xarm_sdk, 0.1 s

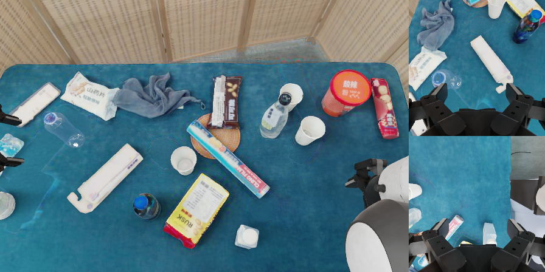R 329 -257 316, -2 0 -100, -100 0 2, 85. L 421 432 269, 18 -38 -91, -94 -33 -5, 85. Camera 242 12 856, 36 3 -93, 9 -100 0
right.set_servo_cartesian([329.3, -256.9, 316.0, 178.8, 0.1, -90.2])
right.set_gripper_position(849)
left.set_servo_cartesian([421.1, 432.3, 268.5, -176.6, -24.9, -72.3])
left.set_gripper_position(849)

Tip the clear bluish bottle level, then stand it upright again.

left.set_servo_cartesian([449.4, 463.9, 250.2, -178.0, -30.5, -69.4])
